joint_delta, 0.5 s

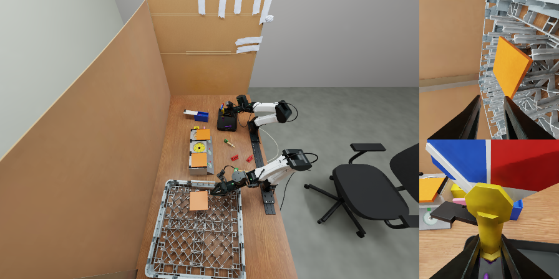R joints -40 46 17 -3 -35 -19, 260 -344 155, 90 -2 -43, -3 -100 0, 23. L joints 9 71 21 30 -7 86, 357 326 164, 90 26 -34, -32 -13 -94, 29. Camera 379 622 1060, 0 -61 -79, -100 0 0

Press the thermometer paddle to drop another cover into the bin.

R494497499496480490477 L355415579286430371471
